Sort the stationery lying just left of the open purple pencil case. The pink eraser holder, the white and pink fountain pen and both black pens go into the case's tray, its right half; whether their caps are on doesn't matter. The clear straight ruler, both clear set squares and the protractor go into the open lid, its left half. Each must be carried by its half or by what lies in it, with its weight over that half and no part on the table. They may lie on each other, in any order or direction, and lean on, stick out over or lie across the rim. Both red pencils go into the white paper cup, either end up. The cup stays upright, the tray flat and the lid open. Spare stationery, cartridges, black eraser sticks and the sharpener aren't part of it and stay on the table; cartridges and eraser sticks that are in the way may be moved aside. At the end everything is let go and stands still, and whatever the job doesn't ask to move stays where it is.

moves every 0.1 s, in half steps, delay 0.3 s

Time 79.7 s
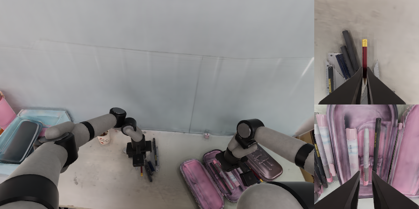C545 R571686340500600500407500463019e599591282 L483690350504594465400502492006e441600311

hold
hold
hold
hold
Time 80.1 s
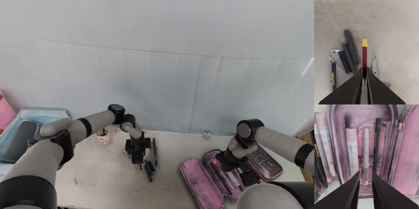C545 R571686340500600500407500463019e599591282 L483689350504594466400501492006e440597311

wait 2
R479498508499502501500 L489484509509500502494
R461498516500506500500 L479472516517502502494
R440498527500508500500 L470456532527502500494
R431498531500508500500 L459452539531500501494
R439500528501506501500 L465458530526500502494
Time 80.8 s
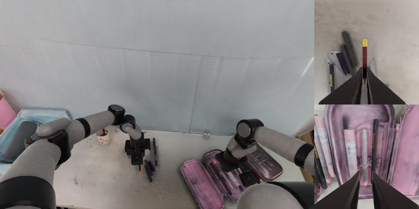C545 R568686340500600499406500465019e598592284 L481687350502595470400500493006e437594310

R437500527501506501500 L463462531526500502494
R438500530501510499500 L462464533530502500494
R439500528501508501500 L465468530527502500494
R436498531501506501500 L462472530526500502494
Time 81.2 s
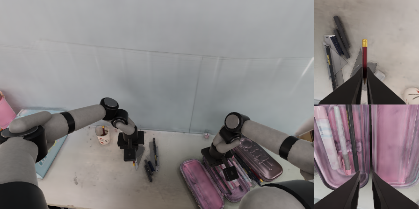C545 R556686345500600498405500470019e593594290 L474678357500599489400500494006e429585305

R436500531501508499500 L465474533527502500494
R437498527501508501500 L466476528525502499494
R435498527501508501500 L463478531527502500494
R438500530501510499500 L462478533528502502494
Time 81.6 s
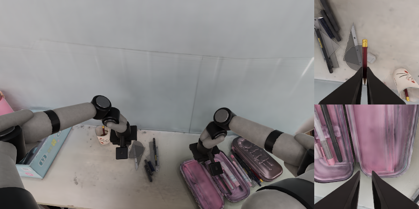C545 R544685350501600498403500475019e588596296 L467673362499600508400500495006e422580300

R439500525501506501500 L466480528524502500494
R433498526501506501500 L465478530525502499494
R435500530501510499500 L462476533528504499494
R437498527500508500500 L464480527524502500494
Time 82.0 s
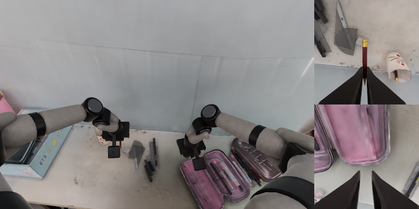C545 R530685355500600499402500481019e580598302 L459668369498596529400500496006e417576294

R435498524501508501500 L465480530526502502494
R435500530501510501500 L467482533528504499494
R439498525500508500500 L467484527525504499494
R433498526501508501505 L458490532524502500494
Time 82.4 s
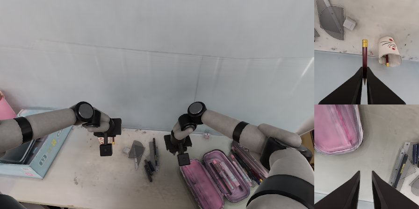C545 R518685360501600499401500487019e571600307 L452664376498589546400500497006e413574290

R436500525501508501505 L456496533524504500494
R437498524501508501500 L456498533523504499494
R461500513 L471502517511502500494
R476514508 L472506515510500501494
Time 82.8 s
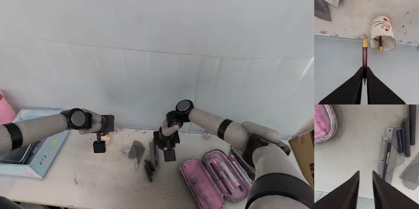C545 R508685364501600500400501491023e564602310 L446661382499580560400500499006e411574287

R486524509499504501500 L475504521513502501494
R489528506 L471506520511502500494
R480520501499502501500 L474504517508502500494
R482514505 L478502515508500500494
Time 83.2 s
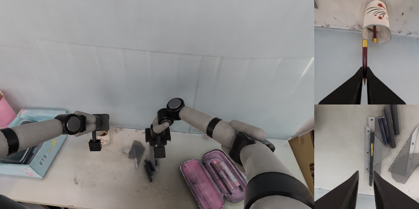C545 R503687367501600500400501494023e558604312 L440662386500573568400500499006e409576286

R488512508 L484500512507502501494
R489512503 L486500512507502501494
R489514500 L485500513507502501494
R489514503500502503500 L485502511506502500494
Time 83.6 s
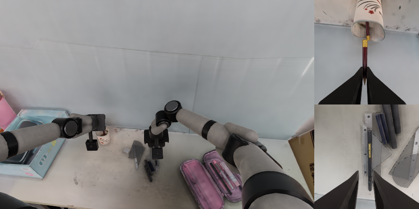C545 R500689368501600499400501495023e555606313 L437663388500570571400500500006e409578286

R489510503 L488500510
R492506503 L492498509
R494502503 L496496507
R497502503 L500494506
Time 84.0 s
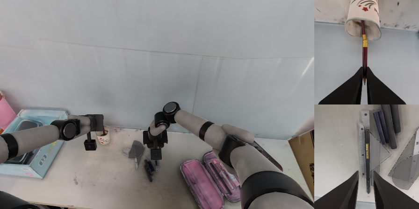C545 R499692368501600499400501495023e554607313 L434664389500568573400500500006e409579286

R497502503 L500496506
R497502503 L502496507
R496502502 L502496507
L499496504
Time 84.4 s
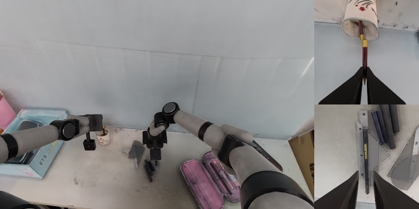C545 R499692368500600499400500495023e553608313 L433663389499568573400500499006e409579286

hold
hold
hold
hold
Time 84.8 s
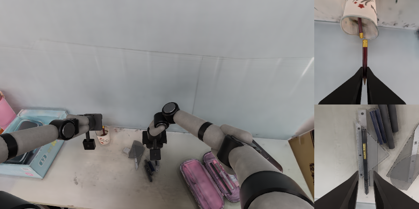C545 R498692368500600499400500495023e553608313 L433663390500567574400500500006e409579286

hold
R500504500 L496506504
R500508500 L493512507
R500514500 L493530502
R500518500500498500500 L500544497
R500518497500496500500 L504552493
R498518496 L505552491
R499518499500496500500 L504552490
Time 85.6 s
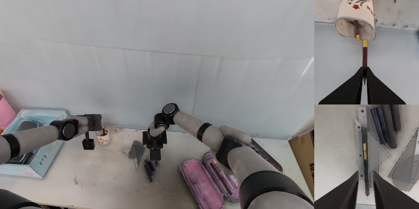C545 R499694369500600500400500496023e552609313 L432667391500567574400499500006e409582288

R499518499 L501552490
R497510497 L502534491
R497502497497498500477 L503514494500500500514
R499500499500498500477 L503500500503500500511
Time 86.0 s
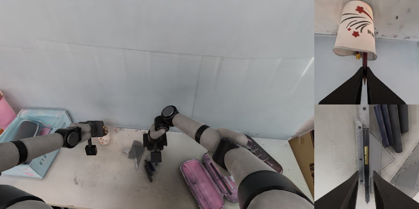C545 R499698369500600500400500494023e550610313 L432677390500567574400500500006e410587289

R500498500500498500491 L501500501503500500509
R500498500500498500495
R500498500500498500493
R501500499500498500493
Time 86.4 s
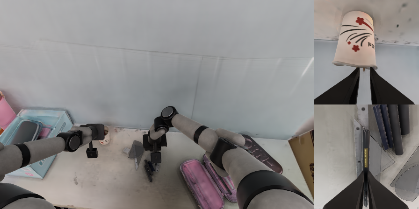C545 R498699368500600499400500493008e549611313 L432678390500567575400500500017e410589290

R500500500500500500493
R501482501 L501482493
R500464500 L501466490
R503452503 L495452490
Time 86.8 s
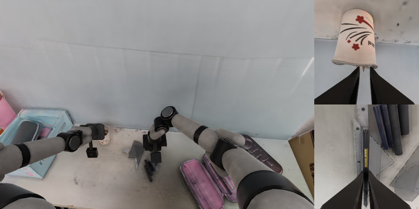C545 R498698368499600499400499493008e550610313 L432678390500566575400500500017e410587289

R509450508 L490450491
R510472504 L491476489
R506492503 L491496492
R506502500 L493506493
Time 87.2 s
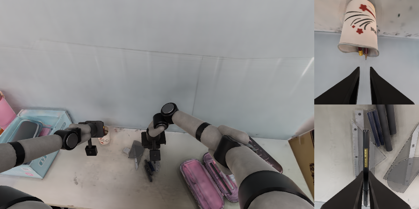C545 R497691368498600498400498492008e551608313 L433670389501565576400500501017e409584288

R504502498 L495506493
R504502498 L494506492
R504502498 L495506493
L496504496
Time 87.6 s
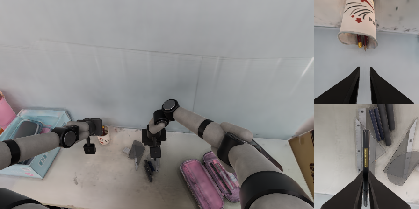C545 R498689369499600500400499492008e552606314 L433668389501565576400500501017e408582286

hold
hold
hold
R518488492 L513504495494500500500
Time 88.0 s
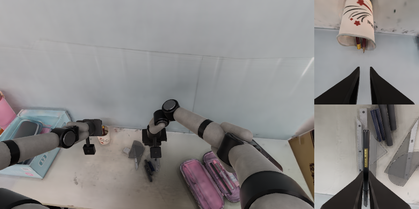C545 R498689368500600499400500492008e555606313 L432669388500566575400500500017e408582286

R536476484 L526508489489498500500
R563478482501498499493 L541506488487500499509
R576478485503496497493 L551502492486502498509
R571486481501494499493 L548502492487500499505
R567492480500492500493 L546502491489500498506
R565494476500490503493 L549502491489502498506
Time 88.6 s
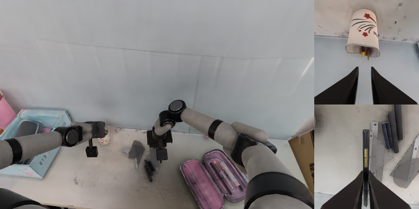C545 R508686363500600499400500490008e563603311 L437672384499574568400500498025e409582287

R567496477501492501493 L545502492487502499500
R571498476501492499493 L546500494487500499506
R571498476500490500493 L549498496489500498506
R568498476500490500493 L548498495489502498500
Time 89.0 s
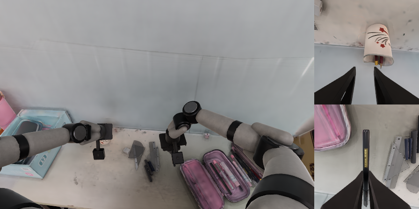C545 R520685358499600499401499485008e574600306 L444675380498581559400499498030e411582290

R568498476500492500493 L548500492489502498507
R567498474500490500493 L546500494487500499506
R567502474500492500493 L545500495487500499500
R568500473499492501493 L547500497490500499506
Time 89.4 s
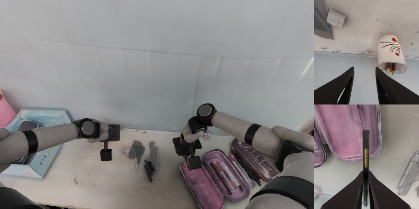C545 R534684354500600500402500479008e583597300 L453676377499586551400500497038e414582293

R570496474499492501493 L541502497489498500506
R568498476500492500493 L537502496487498499500
R565500473500492500493 L540502498489498498507
R567498472499490501493 L539504495487498499506
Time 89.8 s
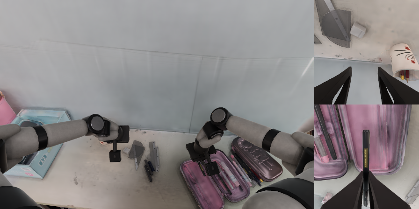C545 R547685348500600499404500472008e590594293 L462678374499591541400500497046e417583296

R568498473500492500493 L539504495487500499500
R564516475499492499493 L549506491486500498506
R558532475497492500493e521520471 L555510488482498499506
R535526480 L541506494489500500500
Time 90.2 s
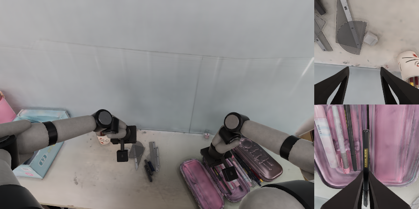C545 R560684343500600500406500466008e596593287 L470679372499595532400500497051e421585300

R515534484 L544504494489500498507
R501544496 L546508488483498498507
R500532500501500501514 L559510486480498498509
R496516499500500503510 L570510483480498498506
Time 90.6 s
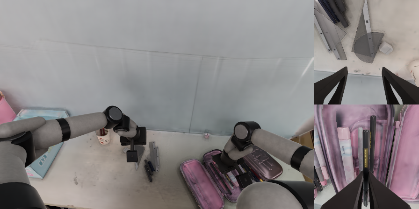C545 R569690339501600499407501463008e599596282 L478681368499598521400500496059e427588304

R499500504500500500507 L560516485480498498509
R500498506 L549520488480500498506
R500498506 L528516496487498499500
R500484506 L518514501
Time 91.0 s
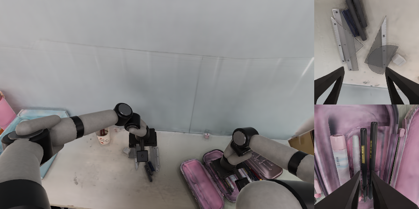C545 R569695338500600499407500463018e599598282 L490684364499600504400500495072e434592309

R502474504 L510516504
R503470503 L506518505
R504476498 L505514507
R504480498 L506510508
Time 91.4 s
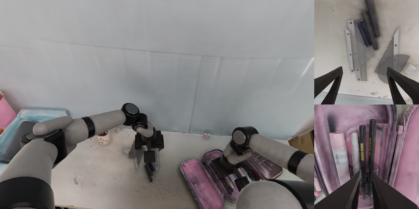C545 R568693339500600499407499463017e599597282 L493687362500600499400500495073e438595310

R504482498 L508510510
R501482499 L508510510
R501482499 L509508508
R503484500 L508508510
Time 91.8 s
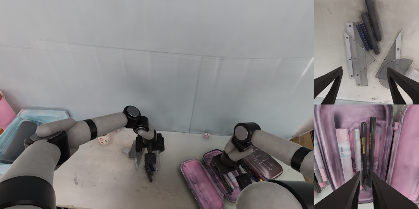C545 R568689339500600500407500463017e599595282 L493690362499600499400499495073e439597311

R504490498 L506504511
R503496497 L503500511
R500498497 L505498513
R500498497 L505498513
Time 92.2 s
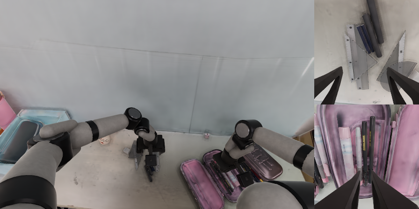C545 R568686339500600500407500463017e599593282 L494692361499600498400499495073e439598311

L503498511
L503498511
L502498507
L500498506
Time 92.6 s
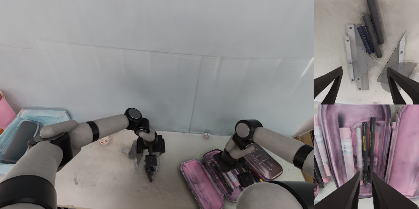C545 R568686339500600500407500463017e599593282 L494692362499600499400499495073e440598311

hold
hold
hold
hold
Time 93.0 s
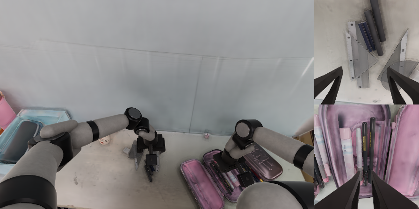C545 R568686339500600499407500463017e599593282 L494692363500600500400500494073e440599311

L503510503
L506520503
L506530497
L504536493
L503528494
L501516496
L503510497
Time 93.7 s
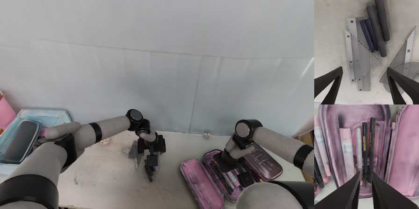C545 R568686339500600499407500463017e599593282 L495696364500600500400500494073e442601311

L501510499
L501508496499500499495
L501504496499500499495
L501500496500500500490
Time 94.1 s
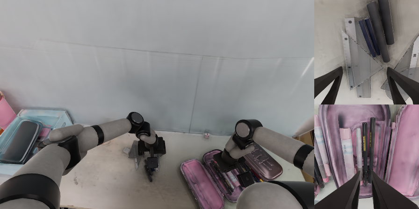C545 R568686339500600499407500463017e599593282 L495699364500600501400500493073e443603311

L501500496500500500490
L498502496499500501490
L498502496497502500490
L500502494499502501490
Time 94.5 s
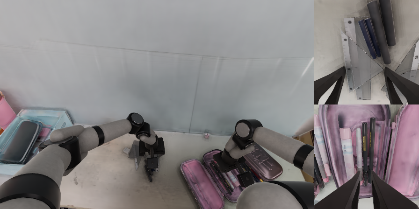C545 R568686339500600499407500463017e599593282 L495700364500600501400500493059e443603311

L501500496500500500495
L500500497500500500495
L497482506500500500495
L496464510500500500505
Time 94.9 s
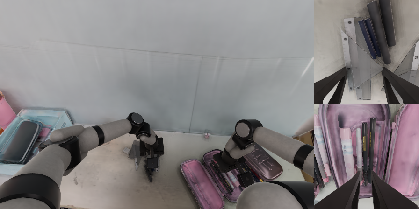C545 R568686339500600499407500463017e599593282 L495700364500600500400500493058e443603311

L495446509
L498436509
L497458506
L494484503
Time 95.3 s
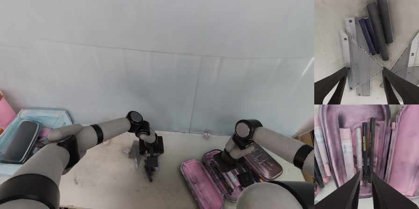C545 R568686339500600499407500463017e599593282 L495695364500600500400500492058e442601311

L496498496
L498500496
hold
L498500496
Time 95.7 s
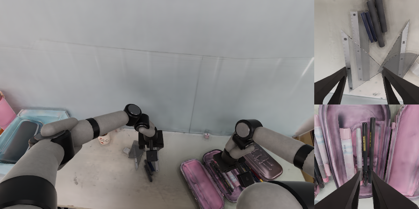C545 R568686339500600499407500463017e599593282 L494689366500600501400500492058e440597311

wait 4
R511478497 L518488489
R522458493 L535474480
R531440493 L551474474500494500500
R531436490 L558482472501490501500
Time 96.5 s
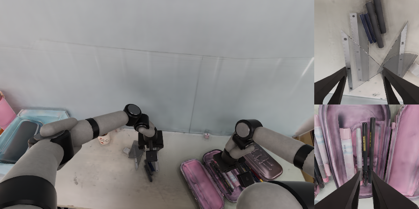C545 R569685339501600499407500463017e600591281 L495688364500600500400500493058e440597311

R529434492 L557490468501490501500
R529432492503506503500 L564494466500490500500
R528434487504510504500 L565496467501488499500
R528434487506510503500 L564500466501488499500
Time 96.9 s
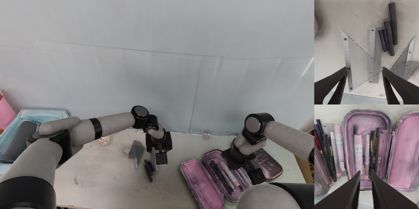C545 R575673336501600499407501463017e602583276 L506685358500600499401500488058e441596311

R528434487509512502500 L565502462500488500500
R526434486510516504500 L566502460500488500500
R526434486510516504500 L566502460500490500500
R526436483509516502500 L566500460500488500500
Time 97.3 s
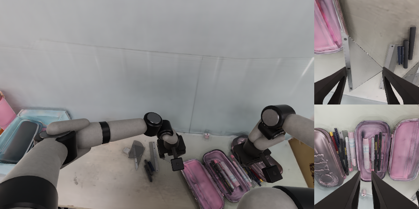C545 R581660333500600502405501469017e603573268 L518684352500600500402500478058e444597312

R525436482509516502500 L568500462500486500500
R528436485510516501500 L568500459499490499500
R528436485510516501500 L562510462499490499500
R525436485510516504500 L552520467500490500500
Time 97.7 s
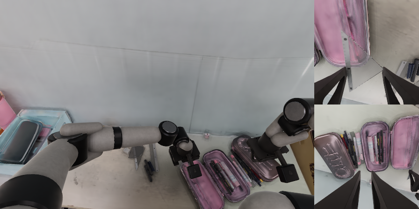C545 R586646330499600508402501480017e602563258 L530684345499600501405500469058e450601313

R523442486509514502500 L543524474500492500500
R514462491506508503500 L525518490501494501500
R508470494506506503500 L509518502
R507470493503506503500 L500522506
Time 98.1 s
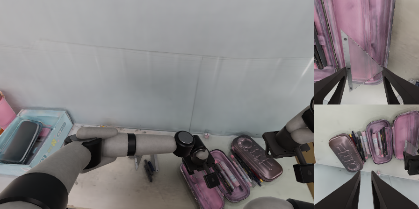C545 R592633327500599516400501492017e600556248 L543686336501600499407501464058e458605313

R510468492503508503500 L499522504
R510474495504506501500 L502518504
R513478498504506498500 L503514506
R510482498 L505512507
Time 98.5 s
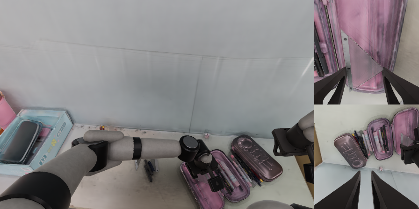C545 R593628325498599517400499495017e598554244 L543689336500600498407499463058e460607313

R510484498503504500500 L505510507
R510486498 L506510505
R507484498503504503500 L504512504
R506484500 L503512506
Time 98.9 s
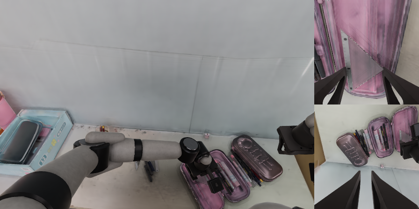C545 R595625324500598519400501498017e597552242 L543691336500600498407499463058e461608312

R506490500 L502508507504498498514
R504494501 L503504506504500498509
R503498503 L503502506
R503498503 L503502506
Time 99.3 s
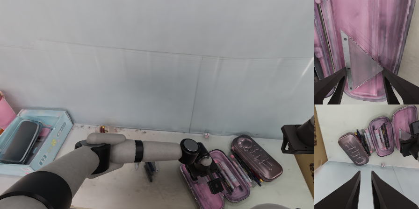C545 R595623323500598519400500499017e597552240 L543693336500600499407499463062e461609312

R503498503 L503502506
R503498503 L503502503
L502502504
hold
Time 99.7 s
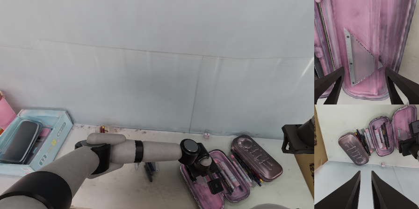C545 R595623323500598519400500499017e597552240 L543693336500600500407500463067e461609312

hold
hold
hold
hold
